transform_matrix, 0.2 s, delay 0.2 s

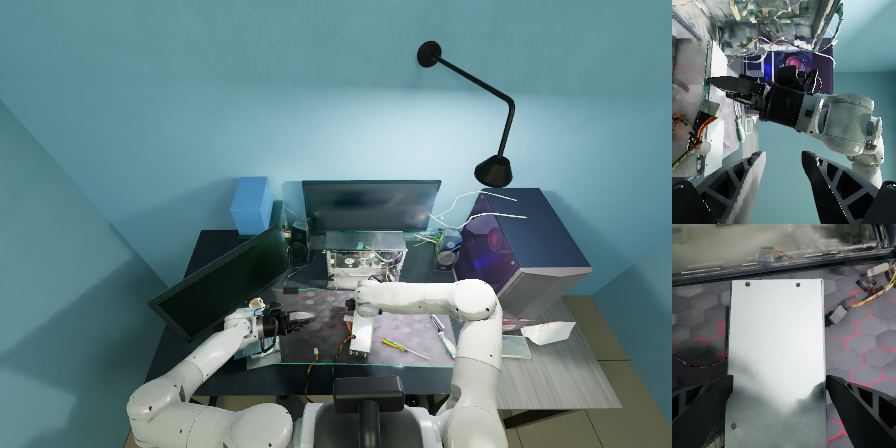R 440 -57 71, 29 -3 -96, -17 -99 -2, 71. L 361 134 193, 17 -98 0, 0 0 100, 30. Camera -50 56 1165, 65 -1 -76, -3 -100 -1
right matrix: 0.942 -0.171 0.288 0.440 -0.170 -0.985 -0.032 -0.057 0.289 -0.019 -0.957 0.071; gripper: 0.071
left matrix: 0.985 -0.003 0.173 0.361 0.173 0.002 -0.985 0.134 0.003 1.000 0.002 0.193; gripper: 0.030

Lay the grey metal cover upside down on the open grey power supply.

right matrix: 0.941 -0.173 0.291 0.440 -0.177 -0.984 -0.013 -0.059 0.289 -0.039 -0.957 0.066; gripper: 0.029
left matrix: 0.985 -0.002 0.173 0.361 0.173 0.001 -0.985 0.134 0.002 1.000 0.001 0.193
